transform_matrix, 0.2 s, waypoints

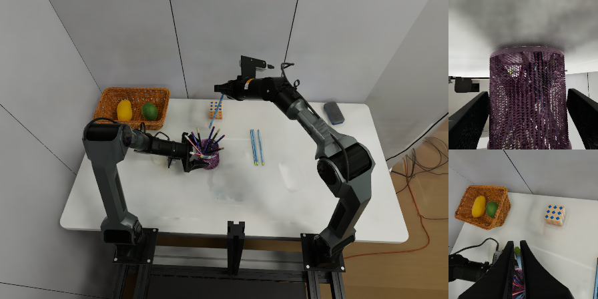R 430 15 290, 55 58 -60, 38 -81 -45, 6. L 326 99 53, 13 -86 -49, 99 16 -2, 84. Camera -191 -8 916, 53 3 -85, 3 -100 -1
right matrix: 0.744 0.378 0.551 0.430 -0.020 -0.812 0.584 0.015 0.668 -0.445 -0.596 0.290; gripper: 0.006
left matrix: -0.098 0.986 0.134 0.326 0.483 0.165 -0.860 0.099 -0.870 -0.019 -0.492 0.053; gripper: 0.084

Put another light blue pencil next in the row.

right matrix: 0.526 0.338 0.780 0.446 -0.101 -0.886 0.452 -0.046 0.845 -0.316 -0.432 0.265; gripper: 0.003
left matrix: -0.096 0.986 0.133 0.326 0.482 0.163 -0.861 0.099 -0.871 -0.019 -0.491 0.053; gripper: 0.078
